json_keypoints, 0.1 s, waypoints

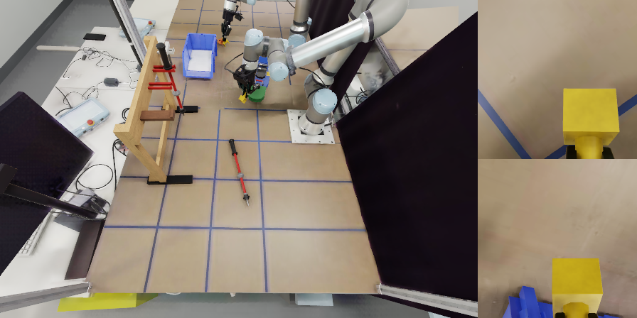R 545 -303 123, 22 33 -92, -39 89 22, 16. L 398 264 144, 5 7 -100, 80 -60 0, 16. Camera 453 1085 914, -2 -47 -88, -100 -1 3
{"right": {"points": [519.0, -342.1, 233.0, 552.4, -318.8, 118.7, 538.2, -286.6, 126.8]}, "left": {"points": [391.4, 256.0, 263.9, 412.3, 253.4, 144.4, 383.1, 275.0, 144.4]}}

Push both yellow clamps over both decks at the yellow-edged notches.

{"right": {"points": [521.7, -250.2, 186.2, 510.2, -215.8, 71.3, 507.1, -197.5, 78.9]}, "left": {"points": [390.6, 254.7, 264.4, 405.7, 257.9, 144.9, 389.6, 269.9, 144.9]}}
